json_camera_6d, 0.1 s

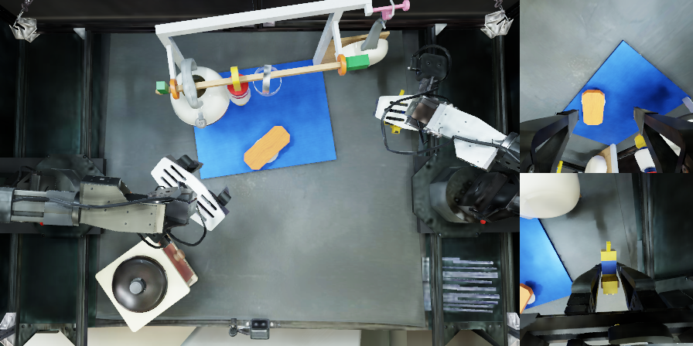R 311 -136 790, 4 -26 97, 99 17 0, 26. L -99 11 711, 20 -20 96, -72 -69 1, 61. Camera 870, -1 -6 -100
{"right": {"position": [0.311, -0.136, 0.790], "rotation": [0.168, -0.951, -0.261, 0.985, 0.172, 0.005], "gripper": 0.026}, "left": {"position": [-0.099, 0.011, 0.711], "rotation": [-0.661, 0.697, 0.277, -0.724, -0.690, 0.006], "gripper": 0.061}}

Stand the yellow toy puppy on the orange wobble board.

{"right": {"position": [0.273, -0.120, 0.775], "rotation": [0.227, -0.941, -0.251, 0.972, 0.234, 0.004], "gripper": 0.015}, "left": {"position": [-0.133, 0.028, 0.695], "rotation": [-0.668, 0.687, 0.286, -0.719, -0.695, -0.007], "gripper": 0.063}}
